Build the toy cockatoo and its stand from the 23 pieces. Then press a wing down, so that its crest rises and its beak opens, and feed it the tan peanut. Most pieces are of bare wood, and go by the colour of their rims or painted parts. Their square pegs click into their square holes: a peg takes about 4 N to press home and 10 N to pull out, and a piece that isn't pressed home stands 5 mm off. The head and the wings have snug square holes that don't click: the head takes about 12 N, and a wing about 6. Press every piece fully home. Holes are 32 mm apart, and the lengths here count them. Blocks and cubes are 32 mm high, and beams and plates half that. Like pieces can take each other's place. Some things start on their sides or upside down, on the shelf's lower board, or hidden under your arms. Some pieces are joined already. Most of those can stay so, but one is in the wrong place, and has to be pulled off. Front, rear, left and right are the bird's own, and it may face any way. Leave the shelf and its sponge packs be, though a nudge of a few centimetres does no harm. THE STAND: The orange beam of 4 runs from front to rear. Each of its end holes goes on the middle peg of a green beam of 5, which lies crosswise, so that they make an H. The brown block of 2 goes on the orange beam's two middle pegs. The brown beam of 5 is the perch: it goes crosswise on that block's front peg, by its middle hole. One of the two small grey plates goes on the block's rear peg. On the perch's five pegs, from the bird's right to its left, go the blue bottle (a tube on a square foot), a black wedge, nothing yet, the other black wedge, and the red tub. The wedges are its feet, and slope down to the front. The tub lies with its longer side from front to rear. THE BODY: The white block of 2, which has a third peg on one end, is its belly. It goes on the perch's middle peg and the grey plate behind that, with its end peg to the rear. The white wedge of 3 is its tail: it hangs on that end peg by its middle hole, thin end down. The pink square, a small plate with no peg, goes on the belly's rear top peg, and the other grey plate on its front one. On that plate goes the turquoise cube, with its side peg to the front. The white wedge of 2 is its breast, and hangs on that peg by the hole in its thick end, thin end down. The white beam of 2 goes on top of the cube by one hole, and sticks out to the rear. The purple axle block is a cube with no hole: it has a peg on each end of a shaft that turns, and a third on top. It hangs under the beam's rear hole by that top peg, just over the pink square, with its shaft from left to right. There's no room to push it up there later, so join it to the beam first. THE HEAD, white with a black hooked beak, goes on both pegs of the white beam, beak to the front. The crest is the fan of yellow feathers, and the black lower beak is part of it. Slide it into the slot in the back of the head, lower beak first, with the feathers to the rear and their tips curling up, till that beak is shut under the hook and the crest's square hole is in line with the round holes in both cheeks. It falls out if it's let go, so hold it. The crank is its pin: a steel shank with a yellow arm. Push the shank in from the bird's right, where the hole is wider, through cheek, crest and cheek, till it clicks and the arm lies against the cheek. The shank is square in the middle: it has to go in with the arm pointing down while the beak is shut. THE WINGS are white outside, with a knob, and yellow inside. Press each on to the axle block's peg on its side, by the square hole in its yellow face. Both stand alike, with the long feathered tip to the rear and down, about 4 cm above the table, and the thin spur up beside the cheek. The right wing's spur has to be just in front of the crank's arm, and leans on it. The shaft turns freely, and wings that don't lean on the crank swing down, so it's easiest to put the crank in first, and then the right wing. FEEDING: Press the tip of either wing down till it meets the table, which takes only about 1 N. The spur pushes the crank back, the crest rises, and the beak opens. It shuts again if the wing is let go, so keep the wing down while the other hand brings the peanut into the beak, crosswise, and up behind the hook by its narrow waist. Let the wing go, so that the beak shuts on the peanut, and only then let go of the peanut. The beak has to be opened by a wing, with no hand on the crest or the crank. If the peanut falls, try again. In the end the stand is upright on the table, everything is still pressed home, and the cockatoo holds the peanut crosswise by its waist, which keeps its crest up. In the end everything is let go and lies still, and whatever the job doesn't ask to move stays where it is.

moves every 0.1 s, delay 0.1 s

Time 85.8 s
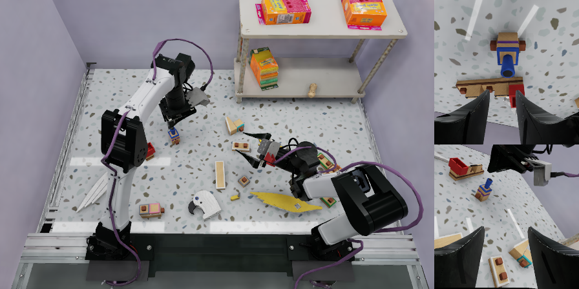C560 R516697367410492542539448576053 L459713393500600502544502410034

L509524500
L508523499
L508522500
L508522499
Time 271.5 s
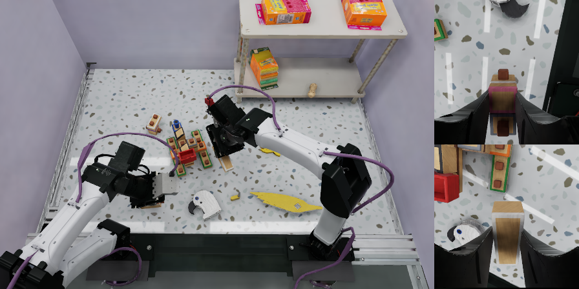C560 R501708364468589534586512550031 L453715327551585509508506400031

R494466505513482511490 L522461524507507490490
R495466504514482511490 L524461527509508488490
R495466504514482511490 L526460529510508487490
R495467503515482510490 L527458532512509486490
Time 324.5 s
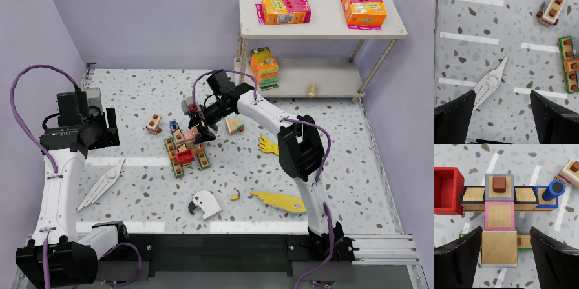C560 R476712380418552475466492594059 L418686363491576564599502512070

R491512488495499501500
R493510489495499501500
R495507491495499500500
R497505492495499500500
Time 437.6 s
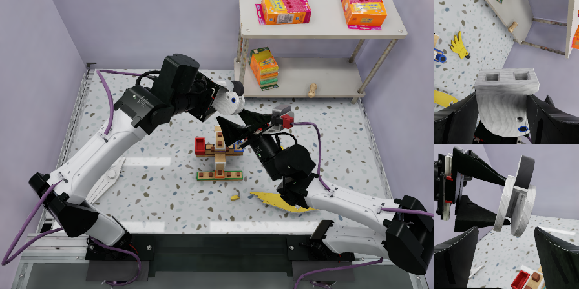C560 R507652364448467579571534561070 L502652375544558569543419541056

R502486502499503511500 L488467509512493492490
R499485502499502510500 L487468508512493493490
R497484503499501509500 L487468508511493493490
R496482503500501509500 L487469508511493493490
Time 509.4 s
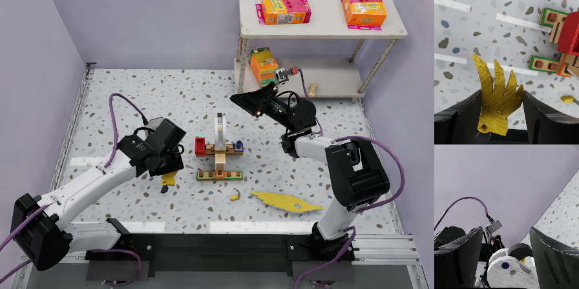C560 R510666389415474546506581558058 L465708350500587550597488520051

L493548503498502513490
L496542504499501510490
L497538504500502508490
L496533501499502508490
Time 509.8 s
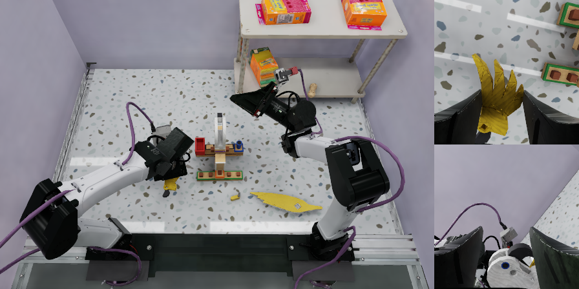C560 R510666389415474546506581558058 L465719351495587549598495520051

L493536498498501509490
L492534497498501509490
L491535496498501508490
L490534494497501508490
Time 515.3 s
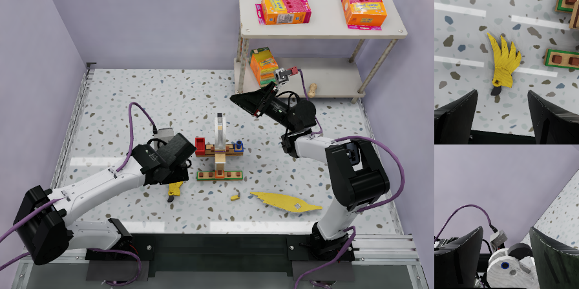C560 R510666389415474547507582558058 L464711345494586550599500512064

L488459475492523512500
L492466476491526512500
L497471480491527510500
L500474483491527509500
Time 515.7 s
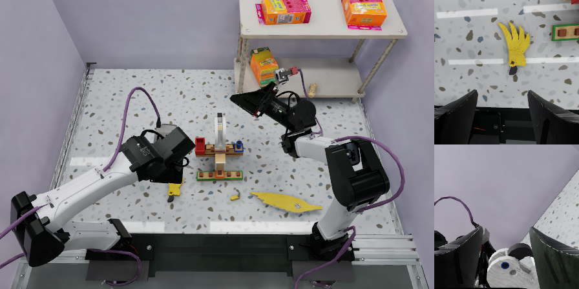C560 R510666389415474547507582558058 L461699339493588547599513491064

L504478486491528509500
L506481487491528509500
L508483488492528508500
L509483489492528507500
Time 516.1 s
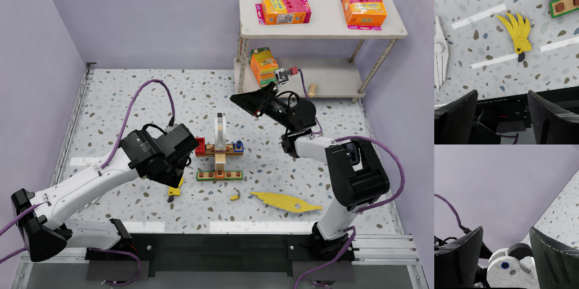C560 R510666389415474547507582558058 L462693336494590543591522466064

L510484490492528507500
L511484491492528506500
L512486492492529506500
L512487492492529506500
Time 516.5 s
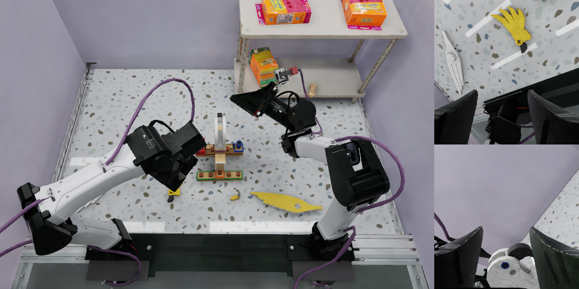C560 R510666389415474547507582558058 L464689335496592539577527443064

L513487493492529506500
L514488493492529505500
L515489493492529505500
L516490493493529505500
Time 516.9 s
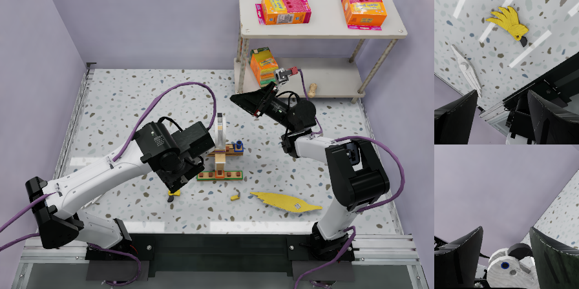C560 R510666389415474547507582558058 L467687334498594534557529423064

L517491493493529504500
L517492494493529504500
L518492494492528504500
L519492494492529504500
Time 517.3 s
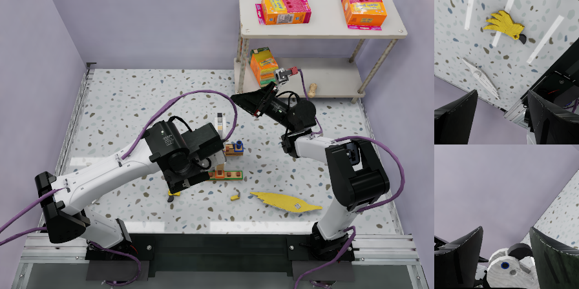C560 R510666389415474547507582558058 L470685333499595530532529410064

L520494493492529504500
L520495493492529503500
L520495493492529503500
L521496493492529503500
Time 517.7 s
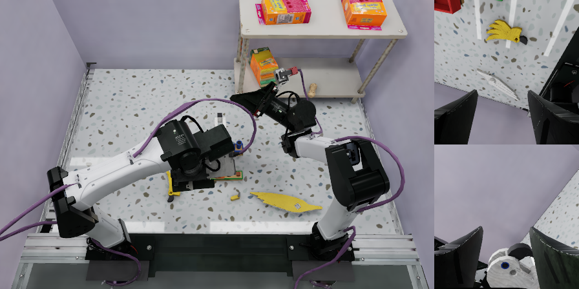C560 R510666389415474547507582558058 L475684333500596526505526404064

L522497493492529503500
L523498492492529503500
L523499492492529502500
L524500492492529502500
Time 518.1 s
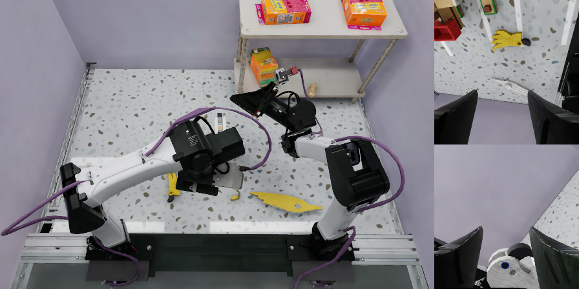C560 R510666389415474547507582558058 L481684333500598522478521405064

L524501492491530501500
L526502492491530501500
L527503491491530501500
L528504490491530501500
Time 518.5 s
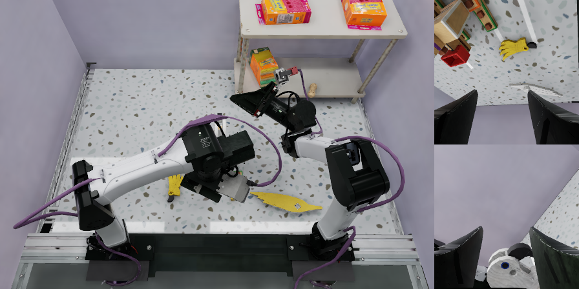C560 R510666389415474547507582558058 L487686333500598518452516413064

L529507489491530501500
L529509490491530501500
L531511490491530501500
L533513491491530500500
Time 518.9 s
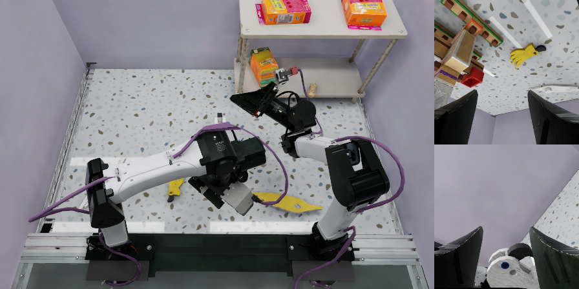C560 R510666389415474547507582558058 L493689333499599513430508429064

L537517491491530499500
L539521492491529498500
L540527493491527497500
L541531495491524496500
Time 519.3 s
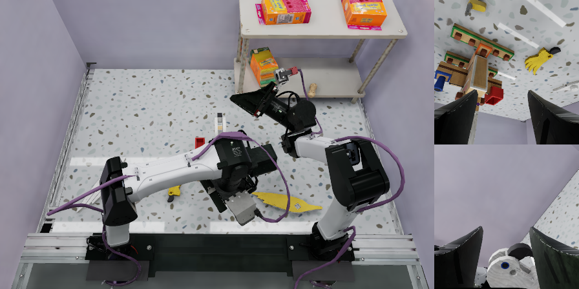C560 R510666389415474547507582558058 L501695333496600508413500450064

L538531496492521495500
L534535498492517495500
L529538498493513496500
L522533497493509497500
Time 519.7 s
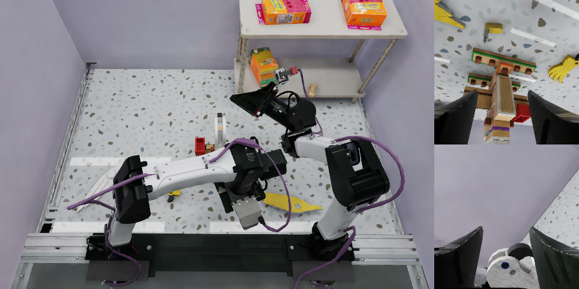C560 R510666389415474547507582558058 L510705334497600506405499467064

L518531497494506497500
L515526497494504496500
L512524498494502496500
L511522498494501497500
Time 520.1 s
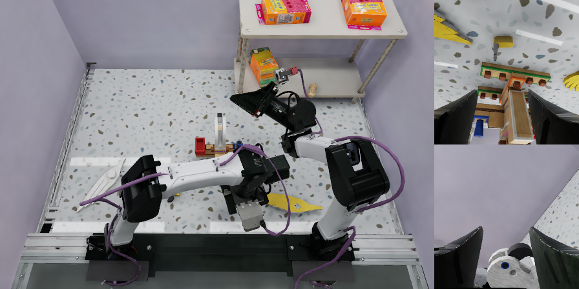C560 R510666389415474547507582558058 L514713335498600505403499474064

L510520497494501497500
L508517496494500498500
L505514495494500498500
L505513495494500498500
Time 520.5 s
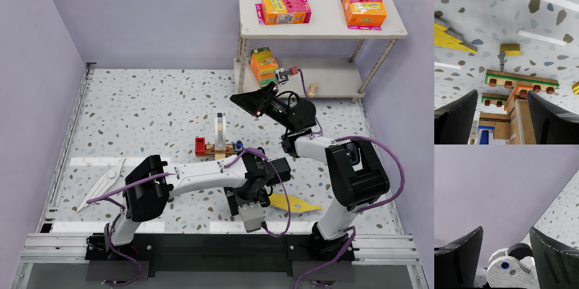C560 R510666389415474547507582558058 L516718336499600505403500475064

L504513495494500498500
L503513495494500498500
L502512495494500499500
L502511495494499499500
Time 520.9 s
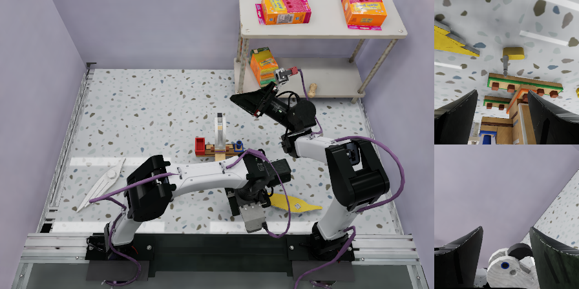C560 R510666389415474547507582558058 L517720336499600506403501476064

L502508495494499499500
L501507495494499499500
L501505494494499498500
L501505494494499498500
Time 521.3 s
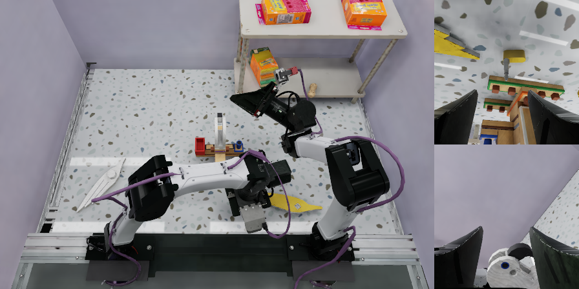C560 R510666389415474547507582558058 L518721336499600505403500476064

L500505494494499499500
L500504494494499499500
L500504494494499499500
L500504494494499499500
L500504494494499499500
L500504494494499499500
L500504494494499499500
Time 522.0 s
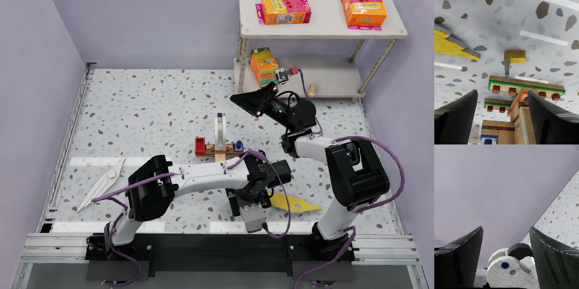C560 R510666389415474547507582558058 L518722336499600505403501476064

L500503495494499499500
L499503497495499499500
L499502498497499500500
L499501499
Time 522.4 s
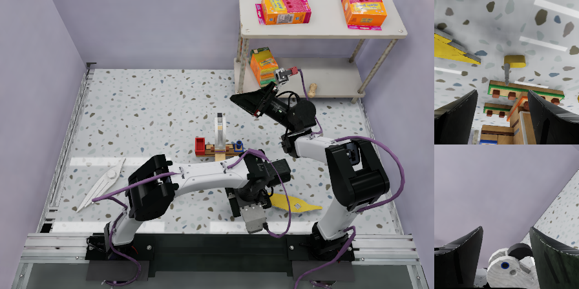C560 R510666389415474547507582558058 L518722335500600501403501475064

hold
hold
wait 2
L497507499499499500469
L496513498499499500469
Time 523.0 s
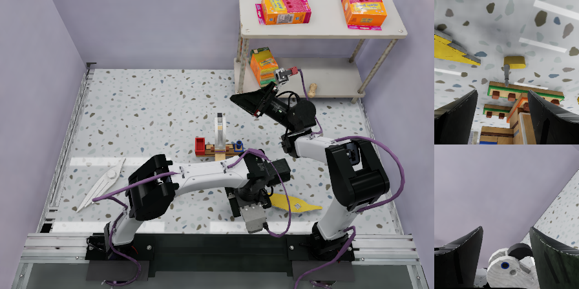C560 R510666389415474547507582558058 L518723335500600500403501475060

L496514499499499500477
L499513500
L504509502
L504510502
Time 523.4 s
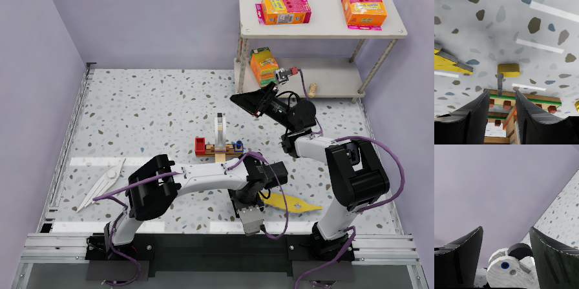C560 R510666389415474547507582558058 L516727334499600499403499475034

L503509502
L502510501
L502510501
L501511501
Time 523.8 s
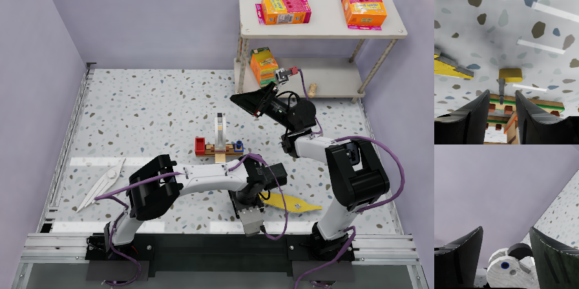C560 R510666389415474547507582558058 L517729334499600499403499475034

L502508501
L502505501
L502502502
L501501501
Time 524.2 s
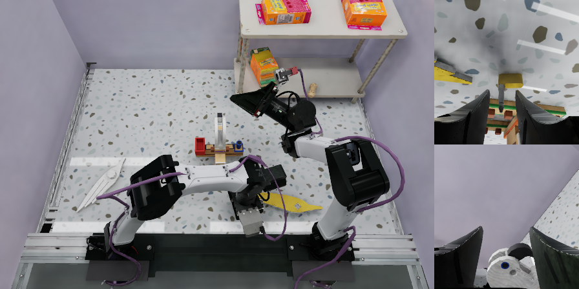C560 R510666389415474547507582558058 L517731334500600499403499475034

hold
hold
L501501501501499500466
L501501501501499500466
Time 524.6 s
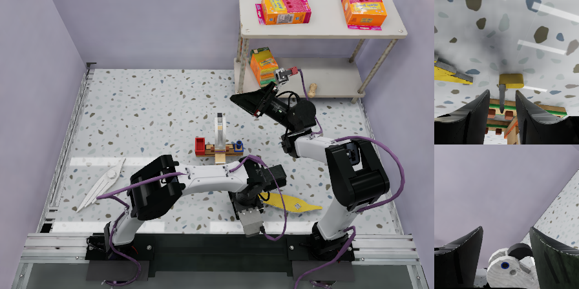C560 R510666389415474547507582558058 L517731334500600499403500475028

L500500501501499500478
L500500501501499500495
L500500501501499500495
L500500501501499500495
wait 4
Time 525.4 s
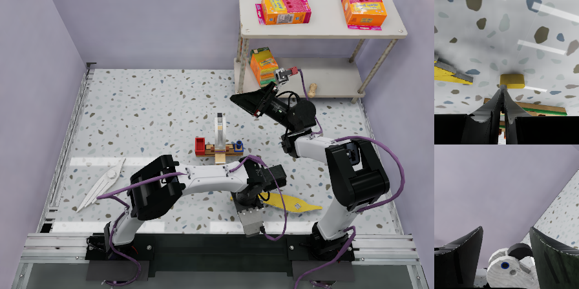C560 R510666389415474547507582558058 L517731334500600499403500475006

L500490500
L500480500
L500465501500499498495
L501450502500498496494
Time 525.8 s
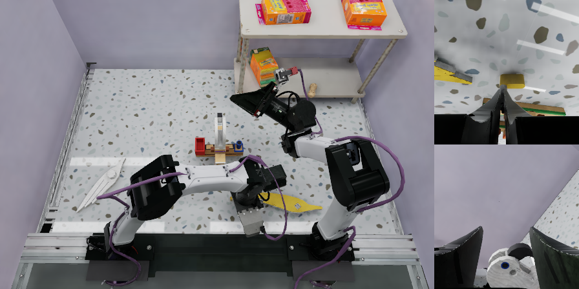C560 R510666389415474547507582558058 L517731334499600499403499474006

L503443503500498494494
L503438504498494487494
L503436506497491481494
L504439507496488476494
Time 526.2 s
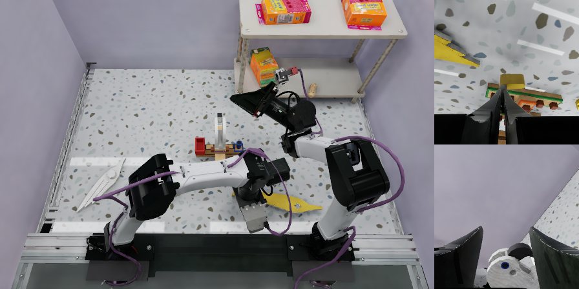C560 R510666389415474547507582558058 L518722335503600499404502471006

L507443507495487473494
L509452505495488472494
L510460503494489472494
L511462504495490470494
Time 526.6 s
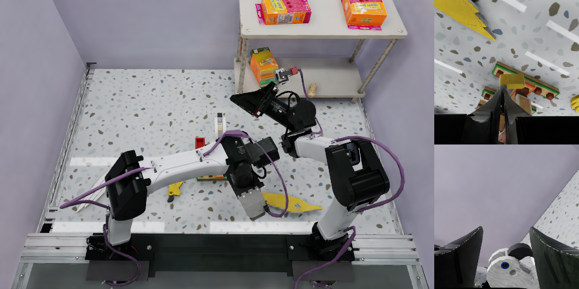C560 R510666389415474547507582558058 L517709338522597497411519459006

L513459505495490468494
L514455506496491467494
L515452507497492465494
L514451507498493465494
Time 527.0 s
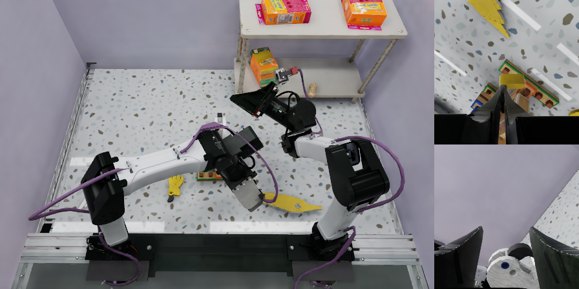C560 R510666389415474547507582558058 L516704340543590497422535447006

L512451506498494464494
L511448505499496464494
L510445504500497463494
L507443502501498463494
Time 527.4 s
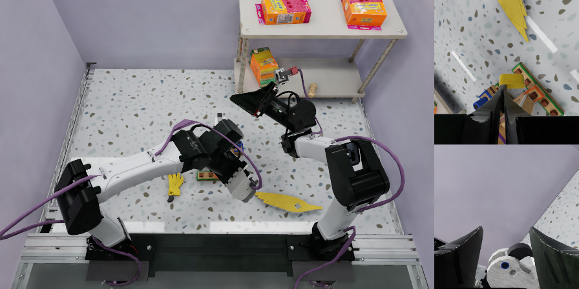C560 R510666389415474547507582558058 L515698342564577499438550439006

L505442501502499462494
R500501486503498494500 L501442499503501462494
R501501472506496488500 L498441497504502462494
R503502457509493483500 L494441494506503462494
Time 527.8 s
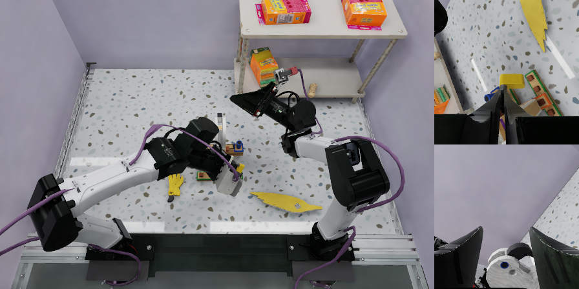C560 R510667388415476546508581558058 L512690343582558502457563436006

R506499448512491481500 L492441491507504462494
R504500460510492486500 L497448491508505470494
R505510462507492486500 L495451489509506472494
R506519462505491485500 L492454487510507473494
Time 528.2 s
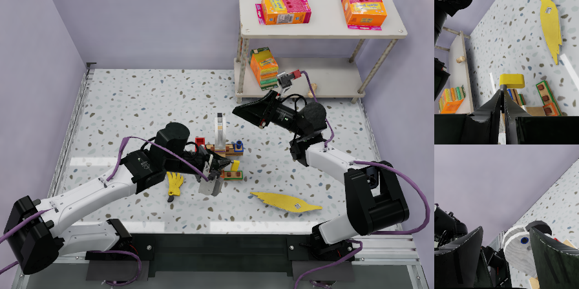C560 R512663375409482538514572568058 L508683341594535504476573436006

R507521463503492486500 L488462487509506475494
R509514458507491487500 L486463485510506477494
R511513456508490488500 L489462484512507477494
R511517458507490488500 L489468485511507480494
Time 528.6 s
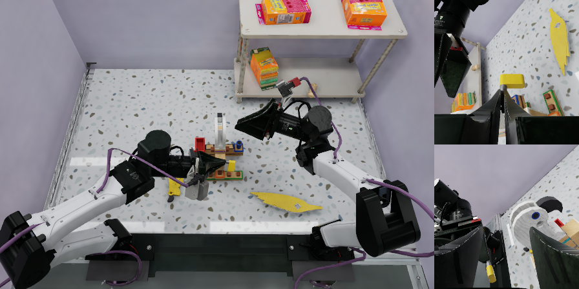C560 R513666364405491530516566573058 L504680339598519503487578439006

R513519456506489488500 L489473485511506482494
R513520454507488489500 L489475485511506483494
R513521455505488489500 L490478485511505485494
R513522454505487490500 L490483486511505486494
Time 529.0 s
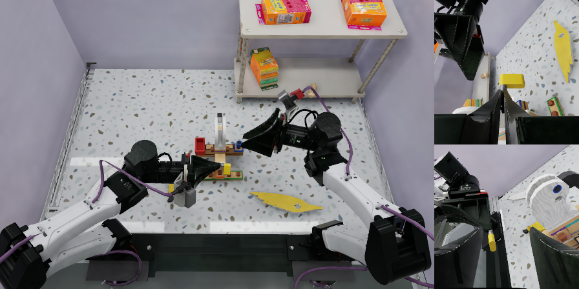C560 R517668352402497521516557581058 L500680336600507500494582443006

R512521458504488491500 L492485488510504488494
R510522466502490493500 L493486491509503489494
R506521469501491494500 L496486493508503491494
R502520473500492495500 L497485495508502492494
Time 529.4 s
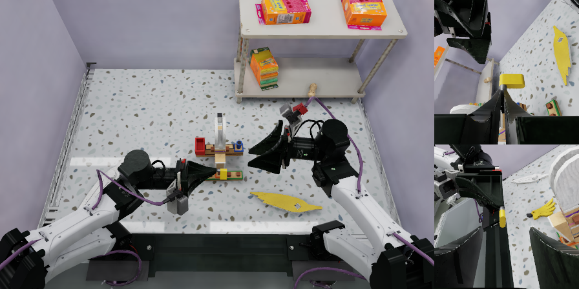C560 R520670341401503511511549586058 L498682333600501498498584445006

R500517476500493496500 L498485496508502493494
R496514481500494497500 L498487497507501494494
R492512485499494498500 L498487498506501494494
R490510488498495498500 L498488498505501495494
